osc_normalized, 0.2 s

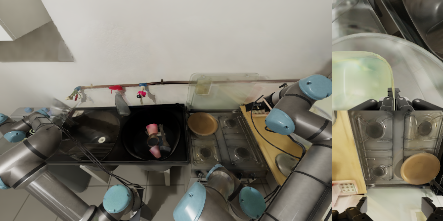R 369 -372 441, 49 -3 -87, 2 100 -2, 87. L 382 1088 88, 16 16 -97, -48 -85 -22, 4. Camera -106 58 970, 66 4 -75, 3 -100 -2

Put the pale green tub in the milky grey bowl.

[0.000, 0.000, 0.000, 0.000, 0.000, 0.000, -0.99, 0.004, 0.001, -0.066, 0.000, 0.000, 0.000, 1.00]
